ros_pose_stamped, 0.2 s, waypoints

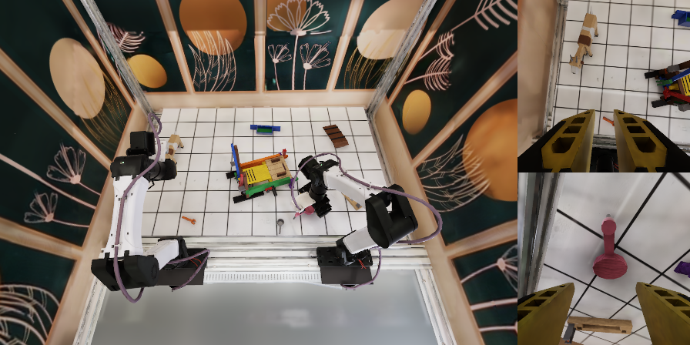R 191 -202 56, -6 0 -100, 86 51 -5, 77. L 248 327 237, 48 4 -88, 8 -100 0, 20. Camera -182 3 951, 51 1 -86, -1 -100 -1
right_pose: {position: {x: 0.1909, y: -0.2025, z: 0.0557}, orientation: {x: -0.496, y: -0.868, z: 0.015, w: 0.024}}
right_gripper: {position: 0.0772}
left_pose: {position: {x: 0.2479, y: 0.3273, z: 0.2365}, orientation: {x: -0.968, y: -0.039, z: -0.246, w: 0.011}}
left_gripper: {position: 0.0205}

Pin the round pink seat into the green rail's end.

right_pose: {position: {x: 0.1910, y: -0.1936, z: 0.0585}, orientation: {x: -0.483, y: -0.875, z: -0.014, w: 0.034}}
right_gripper: {position: 0.0776}
left_pose: {position: {x: 0.2479, y: 0.3273, z: 0.2366}, orientation: {x: -0.968, y: -0.039, z: -0.247, w: 0.011}}
left_gripper: {position: 0.0204}
